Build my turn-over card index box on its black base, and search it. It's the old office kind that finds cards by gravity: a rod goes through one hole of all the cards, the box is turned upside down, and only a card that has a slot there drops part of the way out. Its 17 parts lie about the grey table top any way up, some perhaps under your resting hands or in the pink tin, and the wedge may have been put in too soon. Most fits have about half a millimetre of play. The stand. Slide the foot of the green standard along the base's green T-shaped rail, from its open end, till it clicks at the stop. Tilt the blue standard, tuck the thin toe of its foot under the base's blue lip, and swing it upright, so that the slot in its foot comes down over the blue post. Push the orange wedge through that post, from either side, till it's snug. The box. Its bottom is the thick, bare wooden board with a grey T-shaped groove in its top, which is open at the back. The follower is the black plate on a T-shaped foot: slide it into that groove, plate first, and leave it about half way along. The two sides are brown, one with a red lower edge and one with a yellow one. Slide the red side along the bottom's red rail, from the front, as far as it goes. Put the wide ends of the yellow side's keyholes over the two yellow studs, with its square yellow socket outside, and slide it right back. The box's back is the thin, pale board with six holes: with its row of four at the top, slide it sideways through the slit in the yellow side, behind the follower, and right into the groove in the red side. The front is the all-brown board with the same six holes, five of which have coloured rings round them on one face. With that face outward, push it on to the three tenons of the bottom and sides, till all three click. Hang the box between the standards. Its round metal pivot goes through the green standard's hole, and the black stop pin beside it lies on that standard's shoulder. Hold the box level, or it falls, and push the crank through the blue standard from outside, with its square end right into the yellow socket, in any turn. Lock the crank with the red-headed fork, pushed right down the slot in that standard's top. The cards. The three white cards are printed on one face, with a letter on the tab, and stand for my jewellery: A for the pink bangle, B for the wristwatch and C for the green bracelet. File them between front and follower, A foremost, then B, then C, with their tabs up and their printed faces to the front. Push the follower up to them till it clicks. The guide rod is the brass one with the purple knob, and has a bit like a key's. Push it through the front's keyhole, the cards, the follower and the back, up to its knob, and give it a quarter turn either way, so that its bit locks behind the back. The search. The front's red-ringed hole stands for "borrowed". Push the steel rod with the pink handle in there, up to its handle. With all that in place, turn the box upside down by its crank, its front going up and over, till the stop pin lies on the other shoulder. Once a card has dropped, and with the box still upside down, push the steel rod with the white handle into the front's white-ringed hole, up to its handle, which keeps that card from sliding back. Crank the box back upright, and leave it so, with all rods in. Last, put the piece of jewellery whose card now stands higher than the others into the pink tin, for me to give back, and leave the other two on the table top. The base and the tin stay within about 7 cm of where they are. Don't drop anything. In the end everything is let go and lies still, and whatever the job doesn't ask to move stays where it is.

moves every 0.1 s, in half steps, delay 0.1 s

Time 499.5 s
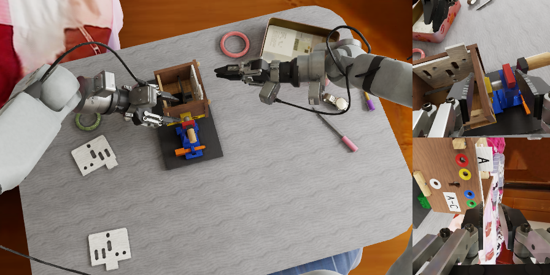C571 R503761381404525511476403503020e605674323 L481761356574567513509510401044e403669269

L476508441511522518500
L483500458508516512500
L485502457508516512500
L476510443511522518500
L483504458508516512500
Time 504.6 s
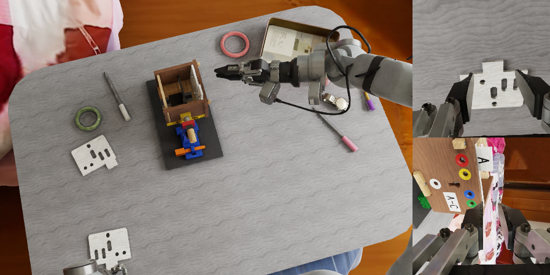C571 R503761381404525511476403503020e605674323 L441796269494597525402500479044e385659225

L499524506
L497522506
L497518504
L497514506
L499514506
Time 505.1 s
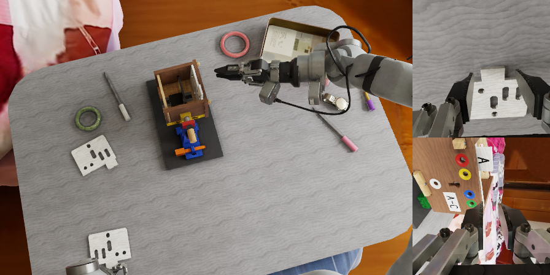C571 R503761381404525511476403503020e605674323 L440801270494597525402499479044e386663231

L499514506
L499512504
L500508502
hold
hold
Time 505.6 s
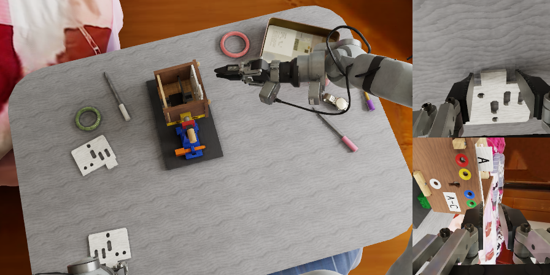C571 R503761381404525511476403503020e605674323 L440804271494597525402499479044e386664234

hold
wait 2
L500500500500500500460
L500500500500500500460
L502498500500500500467
L500498500500500500474
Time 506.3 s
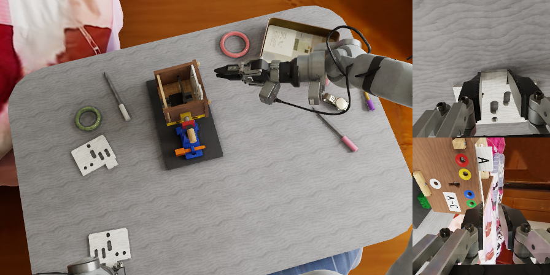C571 R503761381404525511476403503020e605674323 L440804271494597525402499479027e386664234

L500498500500500500474
L500498500500500500474
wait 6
L500478498
L500454498
L511434520497492493490
L519426540493486484490
L522430571493482481490
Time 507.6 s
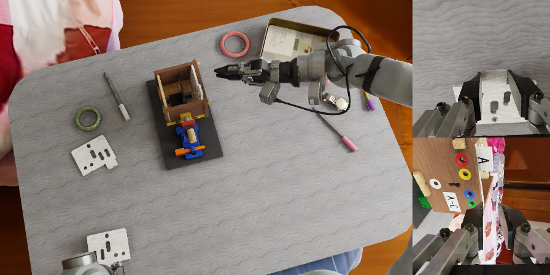C571 R503761381404525511476403503020e605674323 L442795271497598520403502475027e386659227

L522442581492478478490
L521446585490478478490
L520448585490478478490
L520448585490476478490
L520450581490476478490
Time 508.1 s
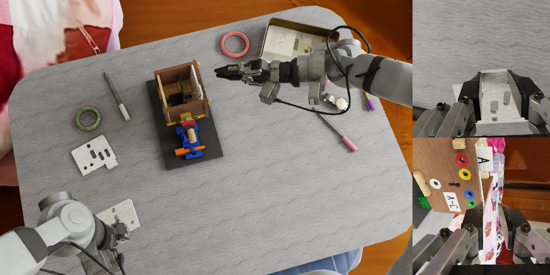C571 R503761381404525511476403503020e605674323 L450781286516598508413518455027e388652230

L520452581490476478490
L521454579488476478490
L521456577488476478490e522480549
L519458575486476477490
L519458575486476477490
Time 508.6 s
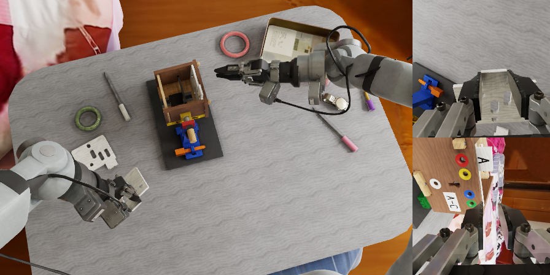C571 R503761381404525511476403503020e605674323 L458768304538593501431529434027e392647240

L519460576485476479490
L520464571487478479490
L518468568489480480490
L512480547492486486490
L514482547490486486490e500528522
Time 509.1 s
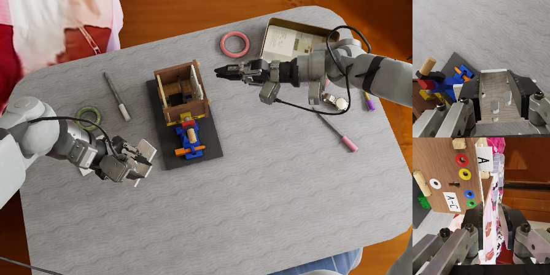C571 R503761381404525511476403503020e605674323 L465757320556583499452532419027e397647250

L523474555487482481490e501536527
L516480549492484486490
L516480549492484486490
L523476555487482481490
L516484548490486486490
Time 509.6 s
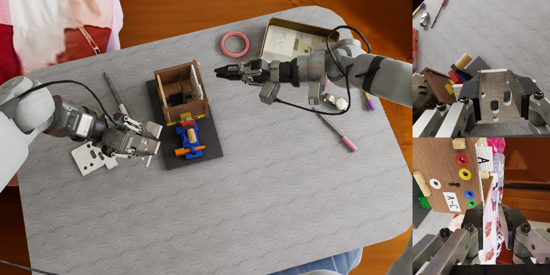C571 R503761381404525511476403503020e605674323 L470751331567575501467530411027e398652256

L516486549490484486490e502536521
L522480557487480481490e504544523
L520484548493486484490
L520486550493486484490
L524482559487482479490
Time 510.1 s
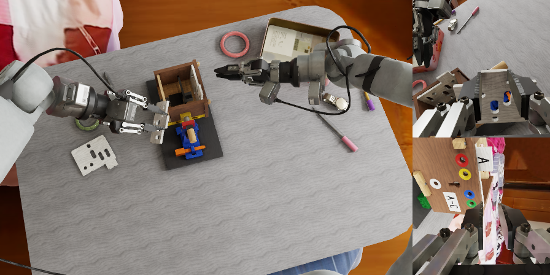C571 R503761381404525511476403503020e605674323 L476745345578563505486525404027e400659263

L518490548490486486490
L518492550490484486490
L526486559487480481490
L520494546490486486490
L518496548491486484490
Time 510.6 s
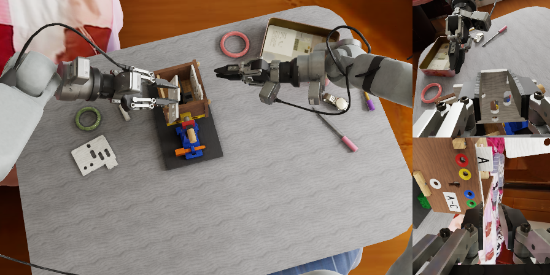C571 R503761381404525511476403503020e605674323 L482741357585551511503516401027e403665269

L524492559487482479490
L520498546490486486490
L517502540492488488490
L517500544492486486490
L516504537492488488490
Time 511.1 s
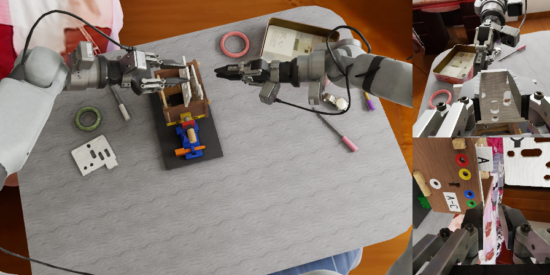C571 R503761381404525511476403503020e605674323 L487738369590540518517506402027e407672274

L511504528494492491490
L508502522497494493490
L506510511
L505514509498498498490
L507516507
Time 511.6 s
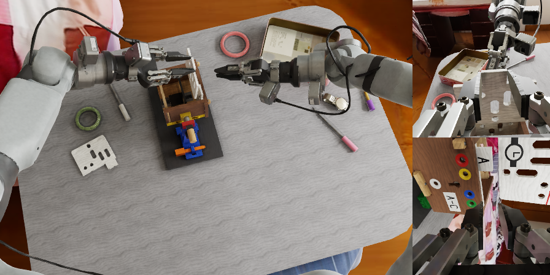C571 R503761381404525511476403503020e605674323 L490739376591535523524501403027e410676277

L507516505498498498490
L505514505
L505514507
L503510507
L502504502
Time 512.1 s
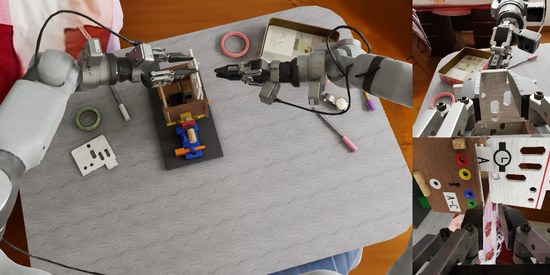C571 R503761381404525511476403503020e605674323 L491743377591534523525500403027e411679279

Le504494503
hold
hold
hold
hold
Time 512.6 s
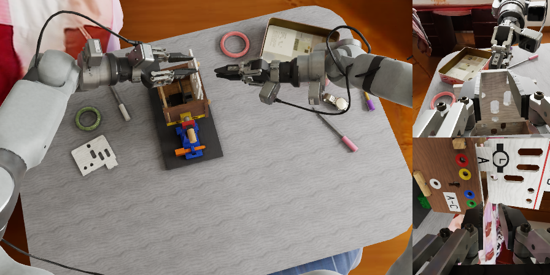C571 R503761381404525511476403503020e605674323 L491743377591534524525499403027e412679279

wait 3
L498504502498498500490
L497508504
L495514503
L496518501
L498518500
L498518498
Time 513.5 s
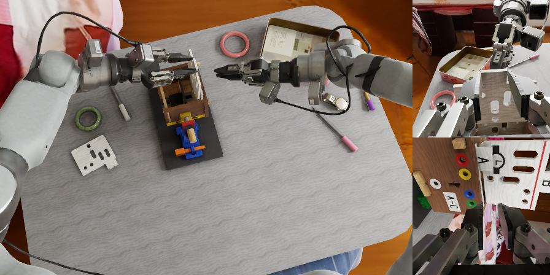C571 R503761381404525511476403503020e605674323 L491745378591534524526499403027e413680280

L498518498
L498518500
L498514500e505496505
L498508500e504492503
L496506497
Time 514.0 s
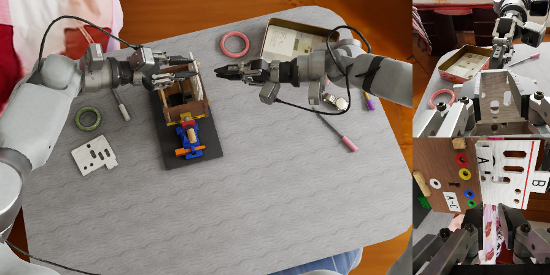C571 R503761381404525511476403503020e605674323 L491748377591533524526499403027e414681281

hold
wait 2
L498520500
L496540499
L496554497
L494550497
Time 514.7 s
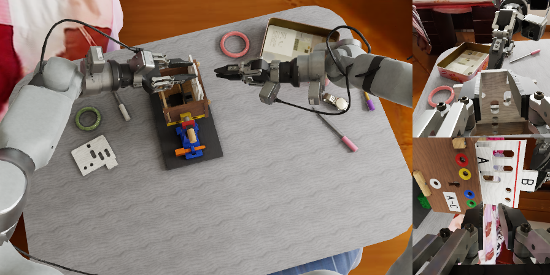C571 R503761381404525511476403503020e605674323 L491752377591533524526499403027e415683281

L496534499
L496528499
L498526500e511504508
L498526500e511504508
L496526497
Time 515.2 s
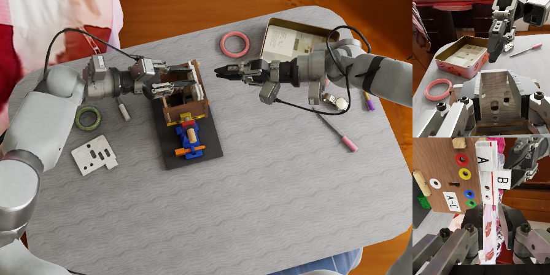C571 R503761381404525511476403503020e605674323 L490759377591533524526499403027e417687283

L496518499
L500518500
L502518500
L500516500
L500510500
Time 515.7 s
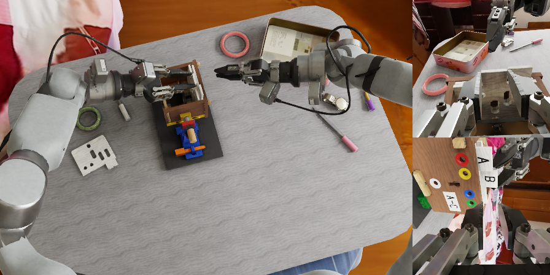C571 R503761381404525511476403503020e605674323 L490763377591534524526499403027e419689284

L500506500
hold
Le502494502
Le502492502
L498504498
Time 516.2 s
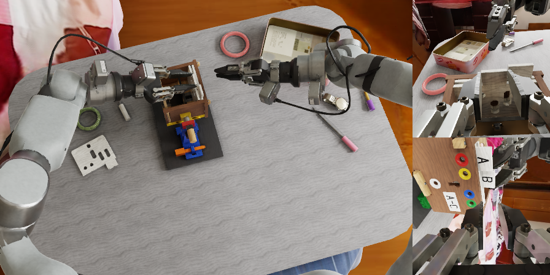C571 R503761381404525511476403503020e605674323 L490764377591533524526499404027e420690284

L498504498
hold
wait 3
L500502500500498500514
L502500500498498500508
L500500498498500500506
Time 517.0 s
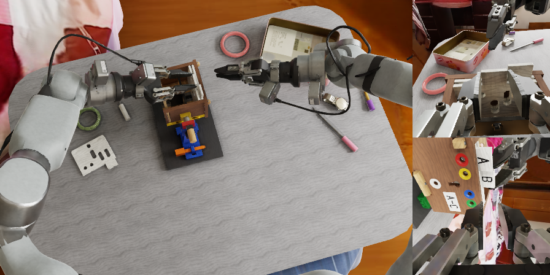C571 R503761381404525511476403503020e605674323 L490764377591534525527498404031e420689284

L502496502
L490490500
L482488497
L478486498
L484486499
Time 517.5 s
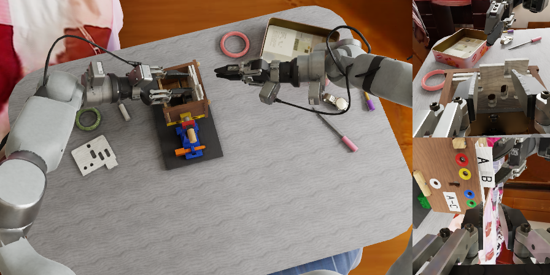C571 R503761381404525511476403503020e605674323 L488764376591534524526498404035e419689284

L488488500
L488488500
L488488500
L488488500
L494490501
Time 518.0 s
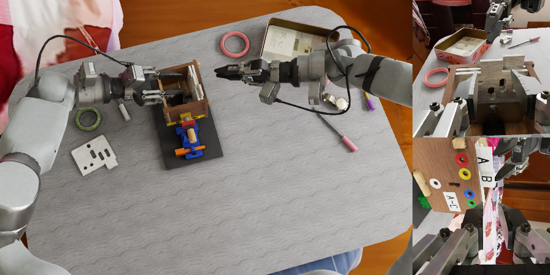C571 R503761381404525511476403503020e605674323 L484763375591534524526498404035e417688282

L500490502
L502492502e505490505
L501492504
hold
L500494502
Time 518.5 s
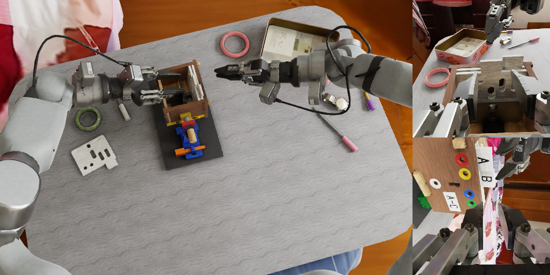C571 R503761381404525511476403503020e605674323 L483762375591534524527497404035e417686283

L499494504
L501494504
L501494504
L502494502
L502494502
L502494502
L502494502
L501494504
L499496504
L499496504
L502496502
L502496502
L502496502
L492482490506506511509
L481468478512514524509
L472458477515516529507
L473464471513516529500
L470478462511518528500
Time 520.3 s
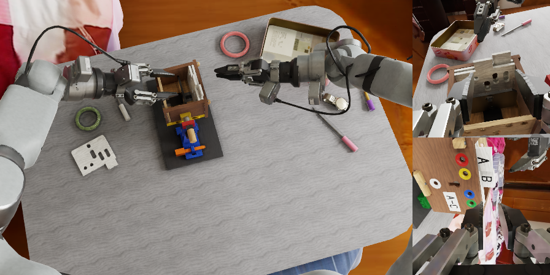C571 R503761381404525511476403503020e605674323 L479758370586548519517509402044e414674281

L470480462513518529500
L470486464513516529500e481438470
L470488462513516529500e481444468
L474488465514516527500
L474492463513518529500
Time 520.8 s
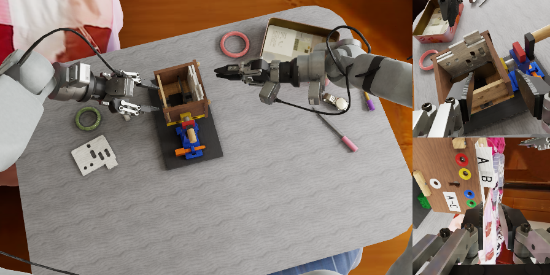C571 R503761381404525511476403503020e605674323 L470756361573567514499521402044e411659275

L470498460511516528500
L470502460511516528500e488458467
L470506462511516528500e486464467
L478504464514516527500
L478508464513518529500
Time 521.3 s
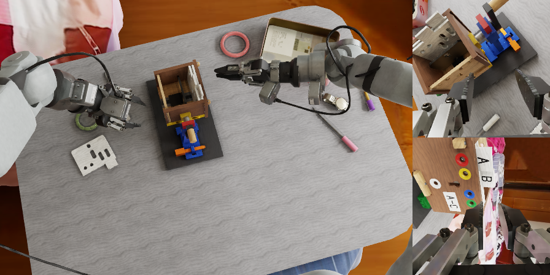C571 R503761381404525511476403503020e605674323 L460758351552584513476529407044e409645268

L474514461511518528500
L474518463511516528500
L476522463511516528500
L478524464511518528500
L480528464511518528500
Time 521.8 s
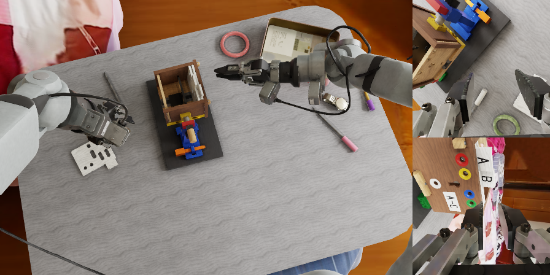C571 R503761381404525511476403503020e605674323 L452763343529594517454529416044e411635263

L482530466511516528500
L484534467509516528500
L485538469509518528500
L487540471511518528500
L488542474511518528500
